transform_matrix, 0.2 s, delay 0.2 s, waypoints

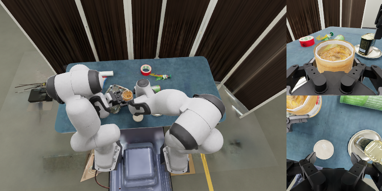R 290 8 118, 0 0 -100, 36 -93 0, 85. L 387 124 97, 50 -82 -29, -86 -52 -2, 81. Camera -185 11 1161, 48 -1 -88, 3 -100 2
right matrix: 0.931 0.364 -0.002 0.290 0.364 -0.931 0.000 0.008 -0.002 0.000 -1.000 0.118; gripper: 0.085
left matrix: 0.131 -0.855 0.501 0.387 -0.256 -0.518 -0.816 0.124 0.958 -0.021 -0.287 0.097; gripper: 0.081

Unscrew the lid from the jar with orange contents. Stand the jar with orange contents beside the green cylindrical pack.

right matrix: 0.738 0.675 0.001 0.302 0.675 -0.738 -0.003 -0.042 -0.001 0.003 -1.000 0.148
left matrix: 0.053 -0.987 0.151 0.379 -0.307 -0.160 -0.938 0.054 0.950 0.003 -0.311 0.077; gripper: 0.066
